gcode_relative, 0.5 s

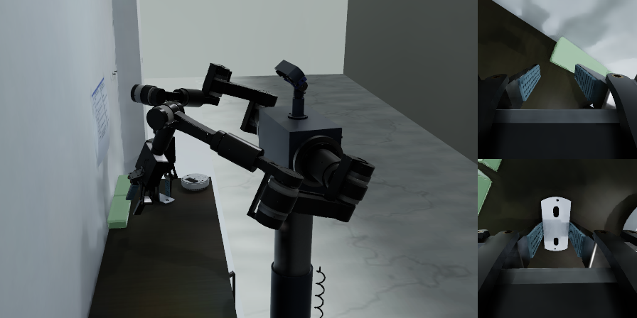R 510 -67 22, 1 -1 -100, -85 -52 0, 42. L 622 106 78, 35 -29 -89, 22 -90 38, 57. Base. Head 0 40. Camera 743 1686 793, -26 -90 -34, -96 28 0

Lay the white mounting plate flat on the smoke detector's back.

T1 G91 G1 X-0.3 Y1.8 Z51.6 A0.1 B-0.4 C0.1 S37.9
T2 G91 G1 X0.0 Y0.0 Z0.0 A0.0 B0.0 C0.0 S59.1
